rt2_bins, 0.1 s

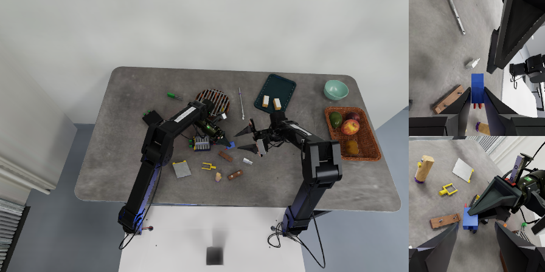R 338 -112 109, -2 90 -44, 69 33 64, 51. L 334 -68 87, -41 -74 -53, -61 -21 76, 15. Camera -126 47 979, 49 -1 -87, 1 -100 2

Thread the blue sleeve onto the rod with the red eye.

0 127 131 125 128 129 128 110 128 128 128 128 128 128 255
